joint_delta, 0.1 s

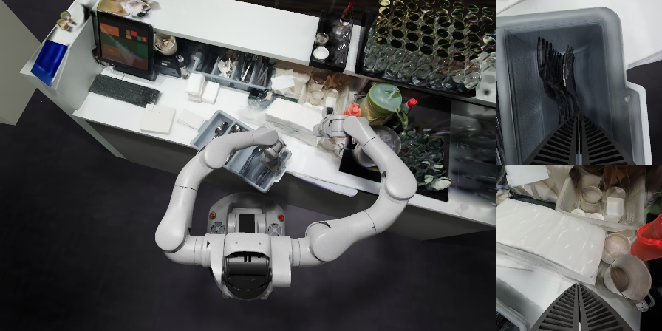R joints 47 -67 -125 -97 134 -46 -38, 610 -348 215, 43 0 -90, -1 -100 -1, 0. L joints -25 -8 121 -60 -153 53 37, 456 -123 58, 6 -5 -100, -63 -78 1, 4. Camera -49 8 1393, 37 -1 -93, 2 -100 1

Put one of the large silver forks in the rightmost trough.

R498500499501498500502500 L503502501499501496503496
